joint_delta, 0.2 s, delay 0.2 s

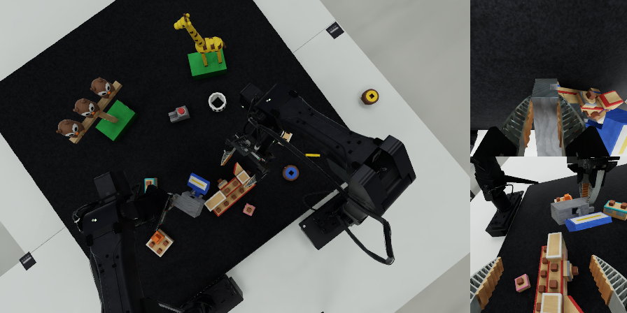R joints 13 113 83 -76 -66 -90, 288 -52 188, -30 88 -38, 94 20 -29, 84. L joints -9 109 87 -72 21 -39, 322 150 122, -14 -33 -93, 52 -82 22, 22. Camera 294 -49 833, 5 -3 -100, -57 -82 0

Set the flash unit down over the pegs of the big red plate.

R500500500500500502501 L454470497500556587478
